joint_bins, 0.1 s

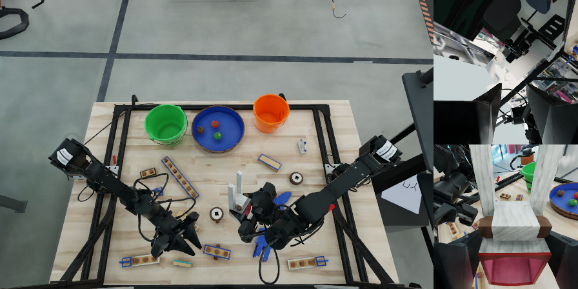R joints 36 95 69 -22 53 54, -122 -48 216, 43 79 -44, 81 -55 -20, 60. L joints -30 95 33 65 9 139, -251 84 216, -64 -77 3, 56 -50 -66, 30. Camera -297 9 1021, 43 1 -90, -1 -100 -2

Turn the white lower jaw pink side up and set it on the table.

124 133 132 122 118 128 143 128 128 128 128 128 128 99
